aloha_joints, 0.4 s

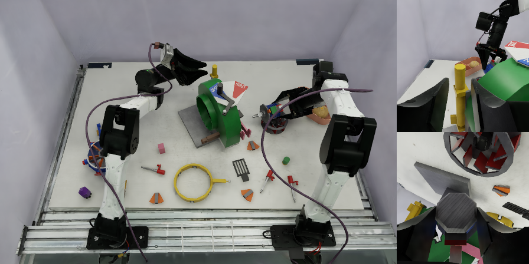R joints -10 115 95 -57 -28 63, 426 -265 121, 28 41 -87, -87 -27 -41, 52. L joints -14 140 103 83 63 -43, 508 15 264, 9 -94 33, -99 -10 0, 31. Camera -165 18 971, 51 2 -86, -1 -100 -2
[-0.248, 2.435, 1.798, 1.450, 1.100, -0.750, 0.38, -0.173, 2.003, 1.655, -0.992, -0.484, 1.098, 0.63]

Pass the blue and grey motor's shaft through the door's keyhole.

[-0.248, 2.435, 1.798, 1.450, 1.100, -0.750, 0.38, -0.097, 1.961, 1.627, -0.643, -0.574, 1.183, 0.13]
